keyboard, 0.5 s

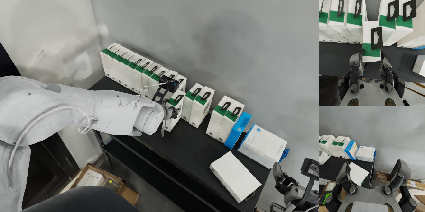R 380 564 215, 43 29 86, 89 1 -45, 120. L 46 668 517, 40 66 64, 85 -1 -52, 36. Camera 812, 0 78 62, 100 0 0

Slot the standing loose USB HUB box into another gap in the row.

L> d12 f7 w26 i3 e4 l2 x12
